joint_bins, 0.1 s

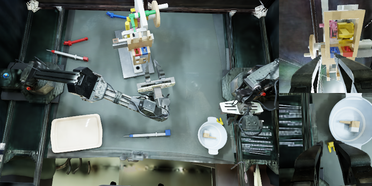R joints 34 -42 65 31 52 -73, -171 -370 99, -50 -2 -87, -3 100 0, 19. L joints -16 59 -42 79 118 69, 54 -33 167, 97 23 0, -23 97 0, 22. Camera -303 -5 972, 27 2 -96, 4 -100 -1

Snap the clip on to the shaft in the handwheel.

127 127 131 128 123 127 74 128 128 128 128 128 128 88
